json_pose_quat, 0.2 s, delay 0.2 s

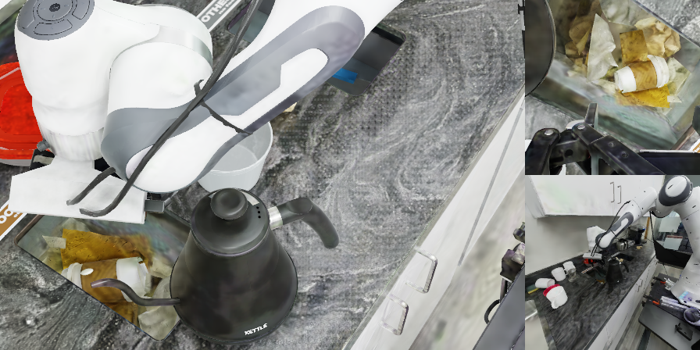R 623 240 50, 1 0 -100, 86 51 1, 88. Camera 156 576 928, 32 -46 -83, -82 -57 0
{"arm": {"position": [0.623, 0.240, 0.050], "rotation": [0.006, 0.497, 0.868, 0.005], "gripper": 0.088}}

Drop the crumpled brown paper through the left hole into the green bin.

{"arm": {"position": [0.614, 0.208, 0.107], "rotation": [0.123, 0.519, 0.843, 0.064]}}
